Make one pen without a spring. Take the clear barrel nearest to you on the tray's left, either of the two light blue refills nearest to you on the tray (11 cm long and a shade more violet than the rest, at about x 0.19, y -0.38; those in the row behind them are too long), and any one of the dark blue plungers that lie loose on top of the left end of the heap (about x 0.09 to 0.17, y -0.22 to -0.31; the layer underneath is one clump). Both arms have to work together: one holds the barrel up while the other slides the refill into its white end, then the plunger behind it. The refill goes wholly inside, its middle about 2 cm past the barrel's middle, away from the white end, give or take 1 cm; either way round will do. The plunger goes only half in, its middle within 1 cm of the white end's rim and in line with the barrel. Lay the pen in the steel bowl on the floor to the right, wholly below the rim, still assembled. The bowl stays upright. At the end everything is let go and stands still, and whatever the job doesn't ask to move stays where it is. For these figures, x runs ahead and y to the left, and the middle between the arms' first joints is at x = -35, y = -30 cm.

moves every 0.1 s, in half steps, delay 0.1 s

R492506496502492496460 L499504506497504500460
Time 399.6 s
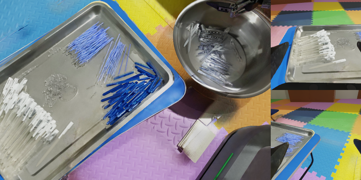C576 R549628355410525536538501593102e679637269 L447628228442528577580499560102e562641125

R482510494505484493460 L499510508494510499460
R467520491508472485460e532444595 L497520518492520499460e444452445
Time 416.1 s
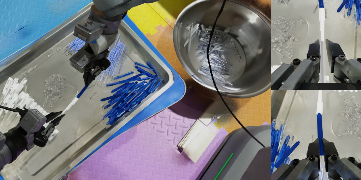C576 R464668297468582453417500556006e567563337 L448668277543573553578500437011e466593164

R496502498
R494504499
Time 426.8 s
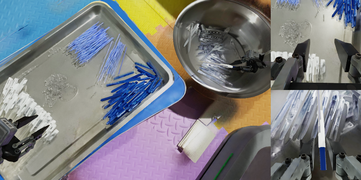C576 R615755345437578508515501599023e655606338 L442648269542574553578500437039e465574160

R522422498500502500517e556418492
R528396490500502500515e568394485
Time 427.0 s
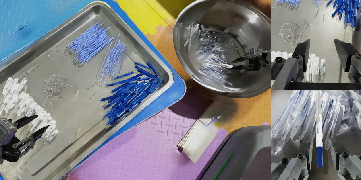C576 R617750346438578509514501599029e658601338 L442648269542574553578500437039e465574160

R528394490500502500525
R518408487498500501517
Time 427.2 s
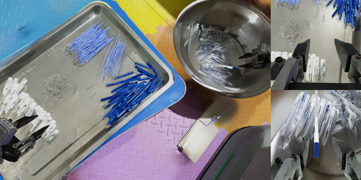C576 R621739346438578510515500599042e665590336 L442648269542574553578500437039e465574160

R511436488497500503515
R508456494500500503507
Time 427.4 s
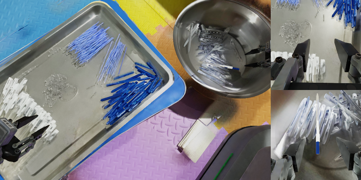C576 R624730345438578509515500599056e669581335 L442648269542574553578500437039e465574160

R499478493
R497492497
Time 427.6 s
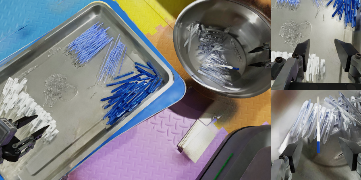C576 R624728345438578509515500599059e670579334 L442648269542574553578500437039e465574160

R496498498
hold
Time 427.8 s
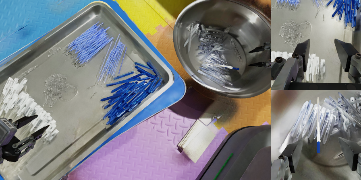C576 R624727344438578509515500599059e670578334 L442648269542574553578500437039e465574160

hold
hold
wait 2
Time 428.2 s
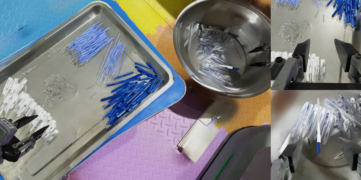C576 R624727344437577509515500599059e670578334 L442648269542574553578500437039e465574160

hold
hold
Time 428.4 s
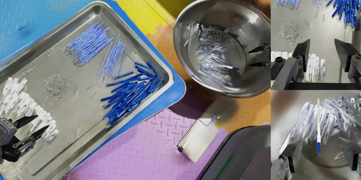C576 R624727344437577509515500599059e670578334 L442648269542574553578500437039e465574160

hold
hold
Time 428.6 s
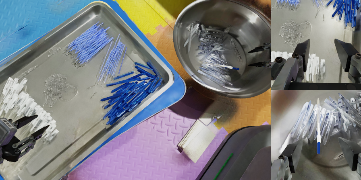C576 R624727344437577509515500599059e670578334 L442648269542574553578500437039e465574160

hold
hold
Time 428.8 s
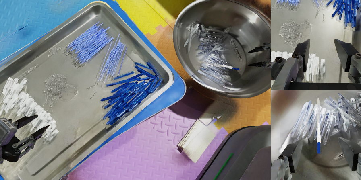C576 R624727344437577509515500599059e670578334 L442648269542574553578500437039e465574160

hold
hold
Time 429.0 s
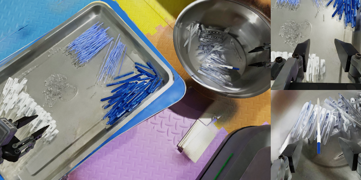C576 R624727344437577509515500599059e670578334 L442648269542574553578500437039e465574160

hold
hold
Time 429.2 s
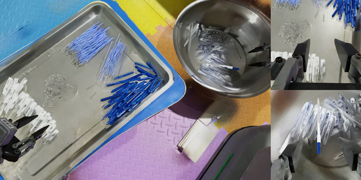C576 R624727344437577509515500599059e670578334 L442648269542574553578500437039e465574160

done
